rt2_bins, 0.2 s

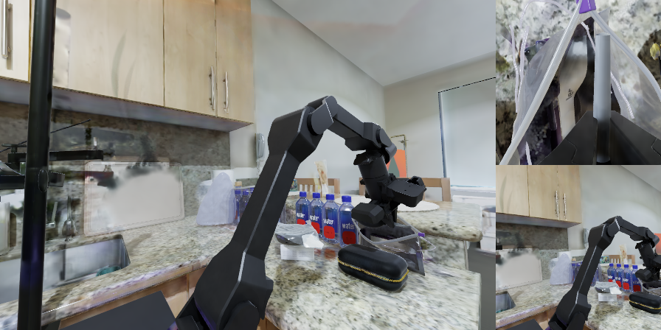R 507 -42 129, 40 -10 -91, -88 25 -41, 4. Camera -96 -198 274, 62 78 4, 79 -62 -3

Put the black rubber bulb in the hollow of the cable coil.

0 123 129 134 128 128 128 255
